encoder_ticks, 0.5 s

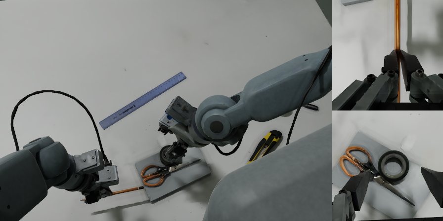R joints -13 64 -73 88 96 -24 42, 390 3 90, 29 19 -94, 53 -85 0, 69. L joints 4 -44 83 -75 -17 3 36, 357 205 63, -8 -32 -94, -97 24 1, 6. Camera 2 215 1124, 42 -21 -88, -44 -90 0
1900,2777,1212,3051,3141,1776,2530,69,2095,1546,2990,1194,1856,2083,2459,6

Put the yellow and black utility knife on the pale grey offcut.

1991,2692,1100,3105,3035,1753,2364,70,2135,1496,2946,1123,1783,2250,2382,0
